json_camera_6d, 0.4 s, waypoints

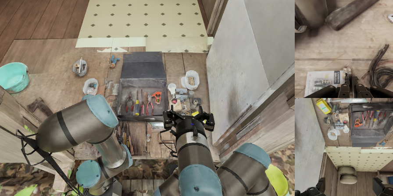R 128 33 594, 10 -46 88, -100 -4 9, 87. L -417 170 1164, -37 51 78, -2 -84 54, 9. Camera 1086, -1 -54 -84
{"right": {"position": [0.128, 0.033, 0.594], "rotation": [0.008, 0.887, 0.462, -0.995, -0.039, 0.092], "gripper": 0.087}, "left": {"position": [-0.417, 0.170, 1.164], "rotation": [-0.929, -0.184, -0.320, -0.018, -0.843, 0.537], "gripper": 0.009}}

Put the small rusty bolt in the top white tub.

{"right": {"position": [0.128, 0.033, 0.594], "rotation": [0.008, 0.887, 0.462, -0.995, -0.039, 0.092], "gripper": 0.087}, "left": {"position": [-0.340, 0.093, 1.069], "rotation": [-0.933, -0.228, -0.280, 0.039, -0.834, 0.550], "gripper": 0.000}}
